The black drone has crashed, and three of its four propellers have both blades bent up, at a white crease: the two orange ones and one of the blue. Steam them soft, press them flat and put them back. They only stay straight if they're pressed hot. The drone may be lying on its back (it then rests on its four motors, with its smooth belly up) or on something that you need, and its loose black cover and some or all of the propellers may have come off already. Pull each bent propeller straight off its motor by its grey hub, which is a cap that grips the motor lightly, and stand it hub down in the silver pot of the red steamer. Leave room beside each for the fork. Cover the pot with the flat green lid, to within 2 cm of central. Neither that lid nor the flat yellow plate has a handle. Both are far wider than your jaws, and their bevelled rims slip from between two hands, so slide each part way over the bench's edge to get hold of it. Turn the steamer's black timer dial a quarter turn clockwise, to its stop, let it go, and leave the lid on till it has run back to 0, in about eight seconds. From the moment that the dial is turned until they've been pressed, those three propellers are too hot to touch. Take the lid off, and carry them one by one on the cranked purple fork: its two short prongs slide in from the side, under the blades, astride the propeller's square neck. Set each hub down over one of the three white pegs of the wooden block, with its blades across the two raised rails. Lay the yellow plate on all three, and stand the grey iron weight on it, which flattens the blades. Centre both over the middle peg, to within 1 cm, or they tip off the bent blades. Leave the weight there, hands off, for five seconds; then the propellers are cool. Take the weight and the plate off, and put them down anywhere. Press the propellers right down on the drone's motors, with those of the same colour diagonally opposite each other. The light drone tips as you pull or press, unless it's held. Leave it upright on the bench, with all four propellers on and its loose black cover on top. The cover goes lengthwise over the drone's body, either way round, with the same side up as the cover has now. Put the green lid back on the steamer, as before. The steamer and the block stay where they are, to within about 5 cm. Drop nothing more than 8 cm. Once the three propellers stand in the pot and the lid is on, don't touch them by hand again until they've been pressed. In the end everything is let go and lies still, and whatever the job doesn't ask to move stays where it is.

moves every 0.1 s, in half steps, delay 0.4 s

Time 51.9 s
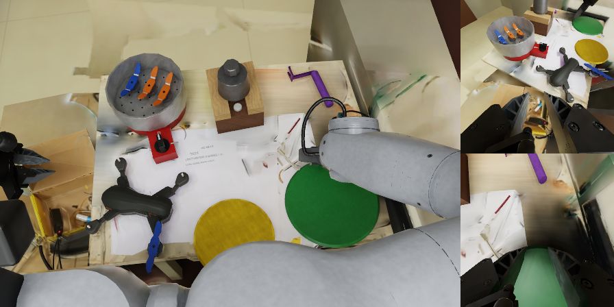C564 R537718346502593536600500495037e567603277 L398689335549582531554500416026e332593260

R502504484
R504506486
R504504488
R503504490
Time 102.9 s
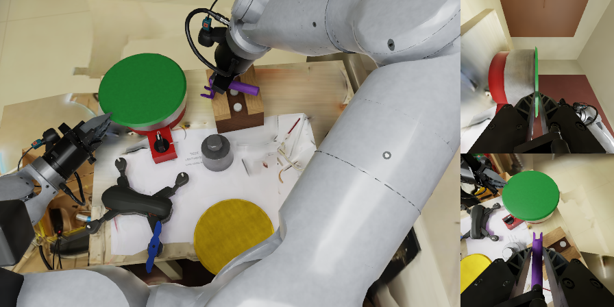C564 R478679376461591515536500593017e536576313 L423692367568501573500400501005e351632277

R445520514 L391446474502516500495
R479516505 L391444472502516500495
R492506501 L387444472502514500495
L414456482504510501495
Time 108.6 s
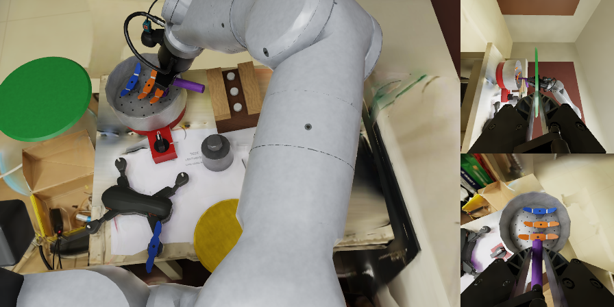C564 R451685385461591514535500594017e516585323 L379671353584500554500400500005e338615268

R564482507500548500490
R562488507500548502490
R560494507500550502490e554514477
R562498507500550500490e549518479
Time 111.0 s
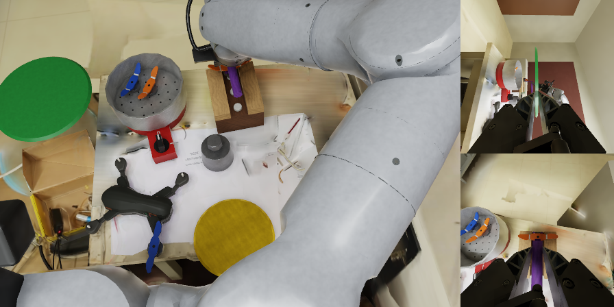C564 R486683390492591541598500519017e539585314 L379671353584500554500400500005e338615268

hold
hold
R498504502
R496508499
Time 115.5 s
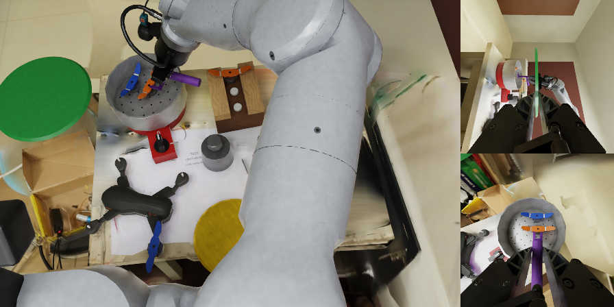C564 R450688388460591515535500594017e515591324 L379671353584500554500400500005e338615268

R500508502
hold
R495500503
R489500505
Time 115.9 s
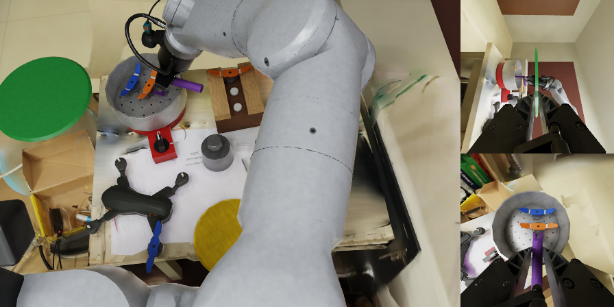C564 R450693388460591515535500594017e514594324 L379671353584500554500400500005e338615268

R485500504
R485500504
R490500503
R496500499
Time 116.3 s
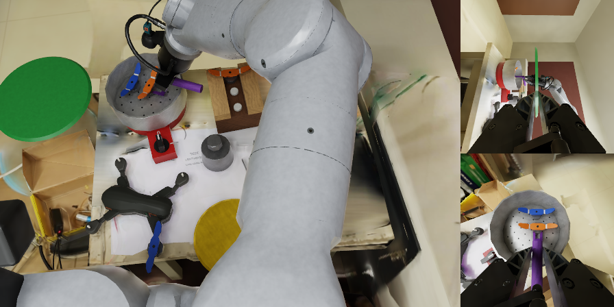C564 R449693388460591515535500594017e513594324 L379671353584500554500400500005e338615268

hold
hold
hold
hold
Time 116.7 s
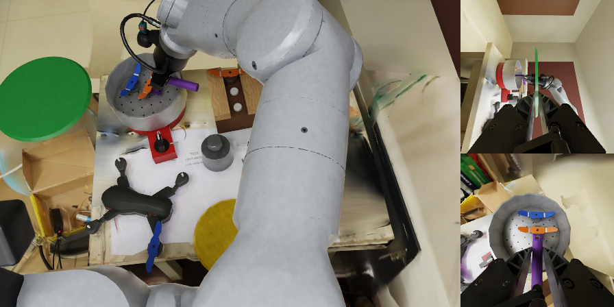C564 R447693389460591515534500594017e511595325 L379671353584500554500400500005e338615268

R495498503
R493498505
R483500506
R477502505
R479500503
R484500502
R492500501
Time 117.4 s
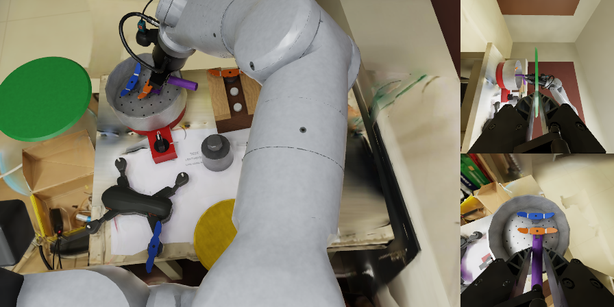C564 R446693390460591515535500594017e510595325 L379671353584500554500400500005e338615268

R496502499
hold
hold
hold
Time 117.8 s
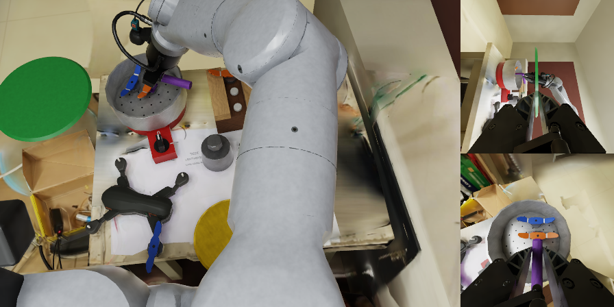C564 R443693391460591515535500594017e508596325 L379671353584500554500400500005e338615268

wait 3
R498496500
R498492500
R500478500
R500462502
R514438502500510500490
R527422498500518500490
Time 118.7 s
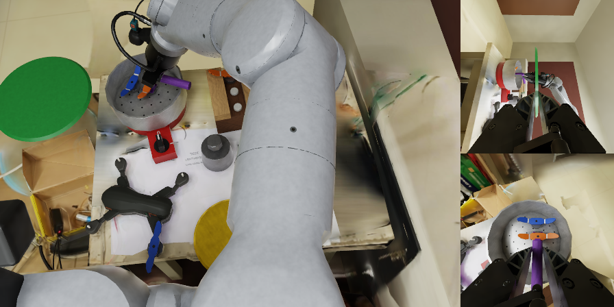C564 R443693390460591515535500594017e508595325 L379671353584500554500400500005e338615268

R555422494502534500490
R576432489502548502490
R588450480502552502490
R588462480502552502490
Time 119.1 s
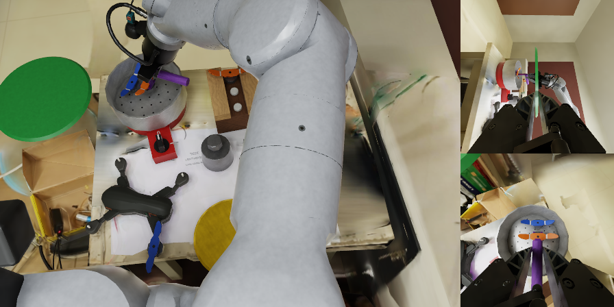C564 R445684389462591516540501592017e514590324 L379671353584500554500400500005e338615268

R586476478500554502490
R586484480500554500490
R584498480500552500490
R586506478502552500490
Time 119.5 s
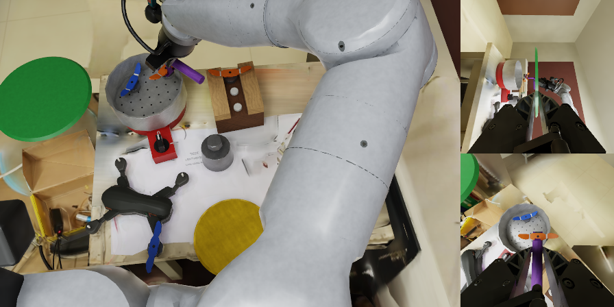C564 R460674386470591530570500571017e531584318 L379671353584500554500400500005e338615268

R582520479500554500490
R576528479500554500490
R549536485500530500490
R526542488498508500490
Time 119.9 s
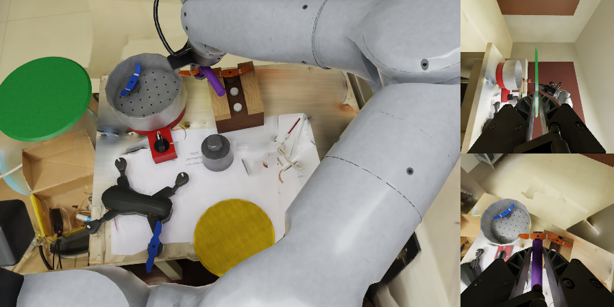C564 R477674382483591539592500539017e542584311 L379671353584500554500400500005e338615268

R511526493
R507510497
hold
Re505508497
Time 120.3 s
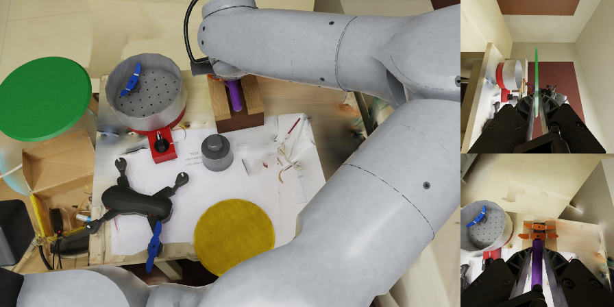C564 R487680379492590542599500517017e547587308 L379671353584500554500400500005e338615268

Re505508497
hold
hold
hold
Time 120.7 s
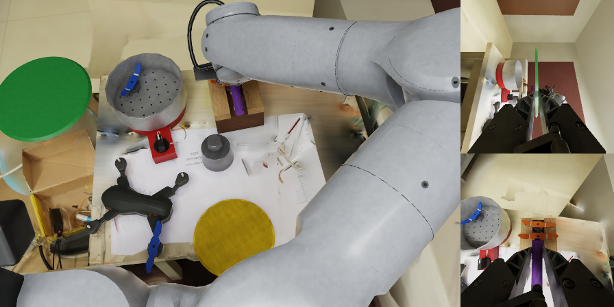C564 R487681379493591542599500517017e547588308 L379671353584500554500400500005e338615268

hold
hold
hold
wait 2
R500504500
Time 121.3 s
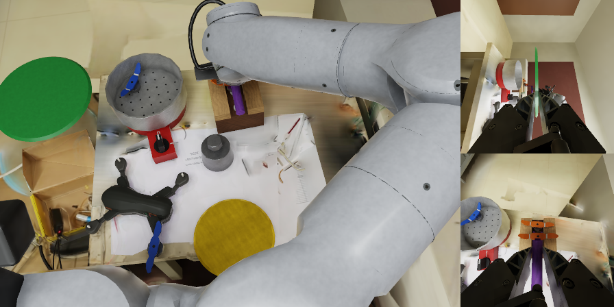C564 R488681379493591542599500517017e547588307 L379671353584500554500400500005e338615268

R500508500
R498514500
R496520499
R496522497
R498520498
R498516500
R498516500
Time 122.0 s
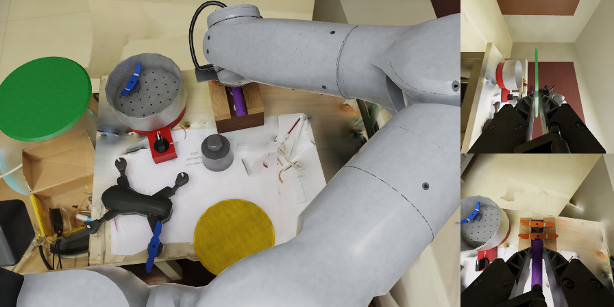C564 R488683379493591542599500516017e547589308 L379671353584500554500400500005e338615268

R498512500
R498510500
R498504500
hold
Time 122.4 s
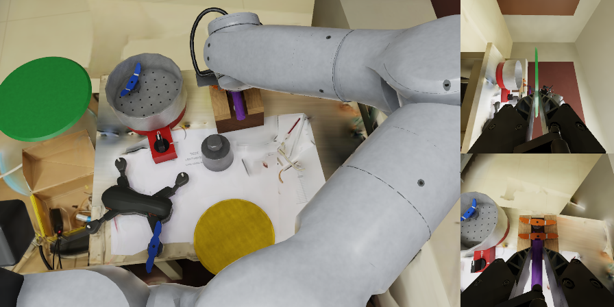C564 R488686379493591542599500516017e546591308 L379671353584500554500400500005e338615268

hold
hold
R499502496
R499500492
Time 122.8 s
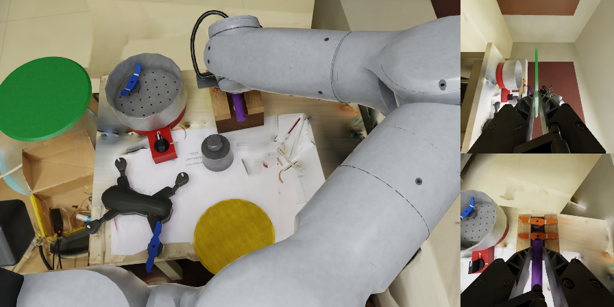C564 R488687379493591542599500516017e546591309 L379671353584500554500400500005e338615268

R502500484
R505500479
R507498477
R507498477
R506496487
R503496494
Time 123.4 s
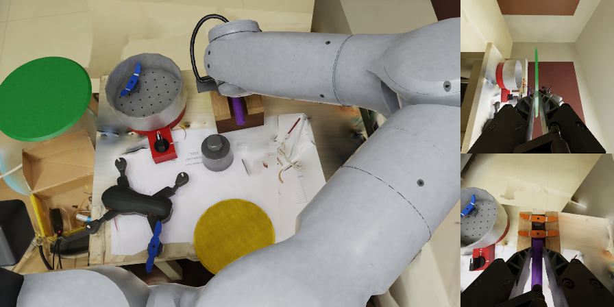C564 R488688376493591542599500517017e547591308 L379671353584500554500400500005e338615268

R502472500
R502448500
R459438520502474502490
R418442539502450502490
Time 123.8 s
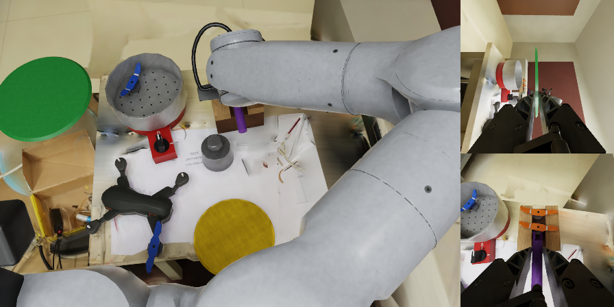C564 R488688372493591541599500517017e549590306 L379671353584500554500400500005e338615268

R392462549502436500490
R382480550502432500490
R382504546502430498490
R383520544500430498490
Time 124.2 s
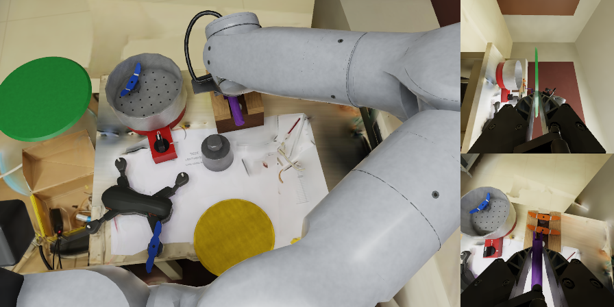C564 R481678375485591538594501534017e547588307 L379671353584500554500400500005e338615268

R387542540498434498490
R389556539500438498490
R417552527500456498490
R441540518500470498490
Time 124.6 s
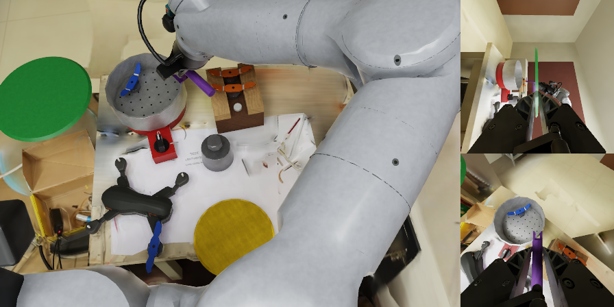C564 R458677384467590527565501576017e531588317 L379671353584500554500400500005e338615268

R470522510500486498490
R488510502
hold
hold
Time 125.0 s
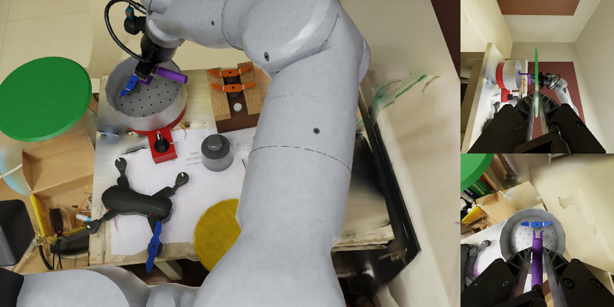C564 R441686390460590515536500593017e512592325 L379671353584500554500400500005e338615268

hold
R502504502
R502510500
R500524500
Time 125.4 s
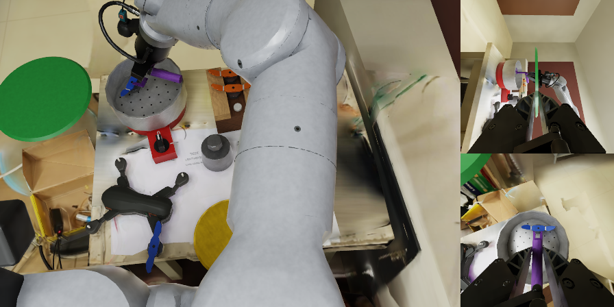C564 R440687390460591514535500594017e507595325 L379671353584500554500400500005e338615268

R500536500
R500530498
R499520496
R498506500
hold
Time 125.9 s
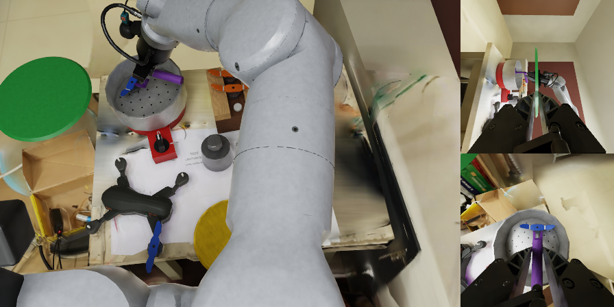C564 R440691391461591515535500594017e506596325 L379671353584500554500400500005e338615268

R493500503
R487500504
R484500502
R484500502
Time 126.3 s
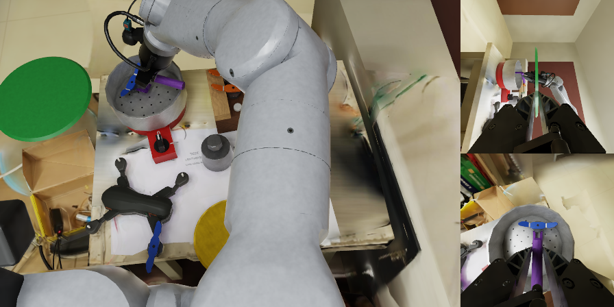C564 R440693391461591515535500594017e505598325 L379671353584500554500400500005e338615268

R490500501
R494500499
hold
hold
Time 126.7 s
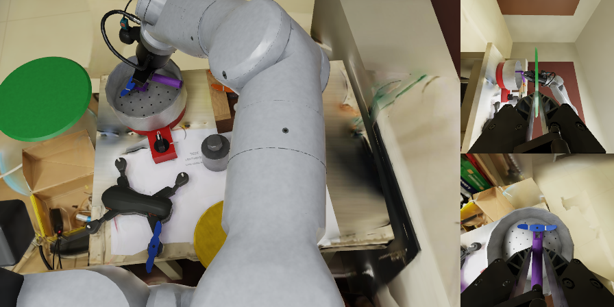C564 R438693392461591515535500594017e503599325 L379671353584500554500400500005e338615268

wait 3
R496500501
R492500503
R485500506
R481500507
R481500505
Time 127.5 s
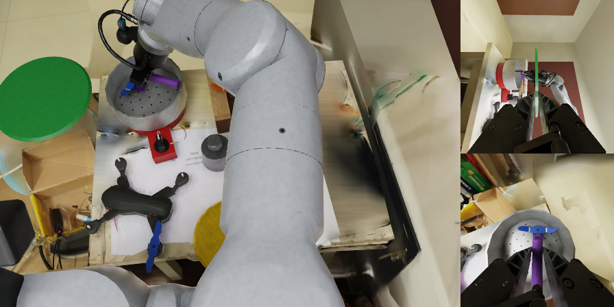C564 R437693392461591515535500594017e501600325 L379671353584500554500400500005e338615268

R485502504
R494502501
hold
hold
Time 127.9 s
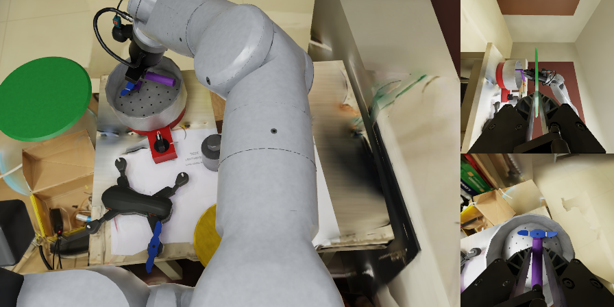C564 R434693393461591515535500594017e499601325 L379671353584500554500400500005e338615268

hold
hold
R502496500
R502494502
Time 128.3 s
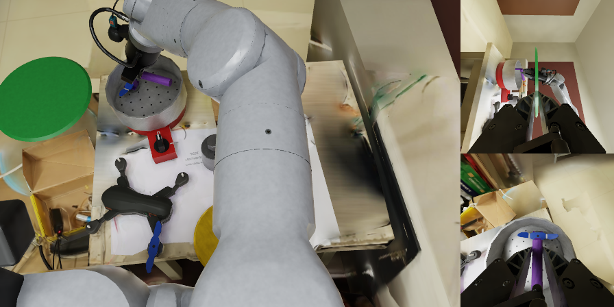C564 R433693393460591514535500594017e497601325 L379671353584500554500400500005e338615268

R501476504
R502462502
R519442497502510502490
R538430489502520502490
R566430479502530502490
R581438473502538500490
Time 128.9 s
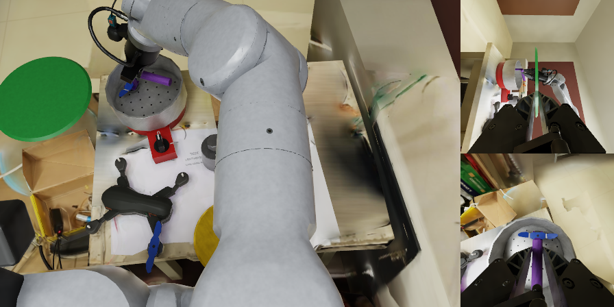C564 R433690392461591514535501594017e501598325 L379671353584500554500400500005e338615268

R590452464500542500490
R590456464500542502490
R592466463500544502490
R592474463502546502490
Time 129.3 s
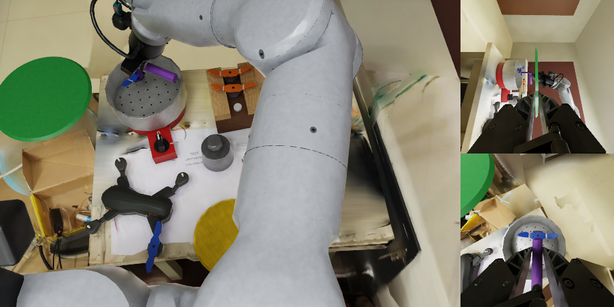C564 R444679388465591523553500585017e516589323 L379671353584500554500400500005e338615268

R590484462502546502490
R590488462502546502490
R592498463502546502490
R597508459500546500490
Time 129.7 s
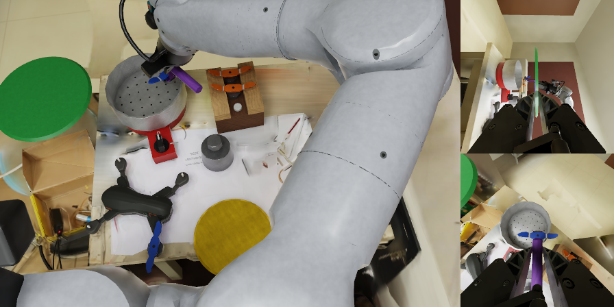C564 R461673380474591533577500563017e536586315 L379671353584500554500400500005e338615268

R589524460500542500490
R577532467500538502490
R546540476498522502490
R520540491498508500490
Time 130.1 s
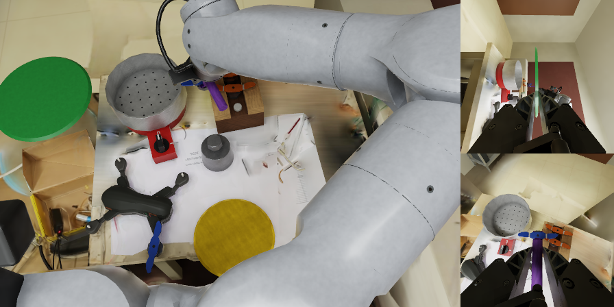C564 R480673373486591540594500535017e549587306 L379671353584500554500400500005e338615268

R502522498
R500508500
hold
hold
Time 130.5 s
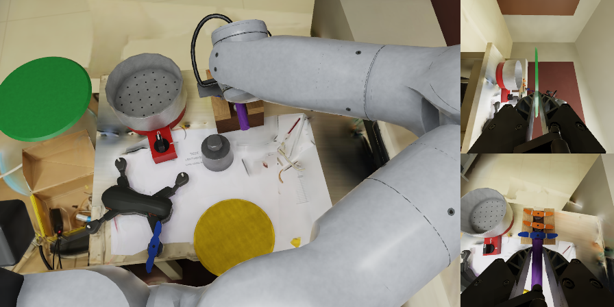C564 R490680368492591542598500518017e554589301 L379671353584500554500400500005e338615268

R498504502
R498506500
R500514500
R500520500
R500522500
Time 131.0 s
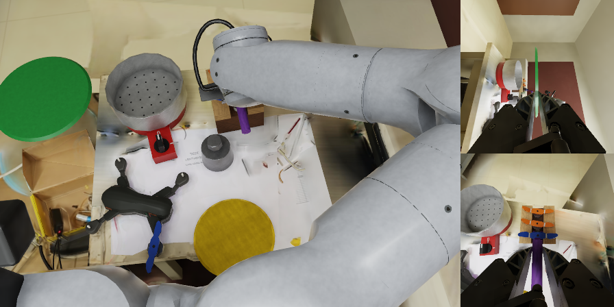C564 R490681368492591542598500518017e554590301 L379671353584500554500400500005e338615268

R500518498
R500516498
R500516500
R500512500
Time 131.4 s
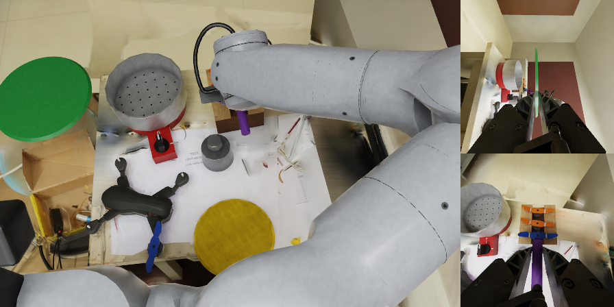C564 R490684369492591542598500518017e553591302 L379671353584500554500400500005e338615268

R500508500
hold
hold
hold
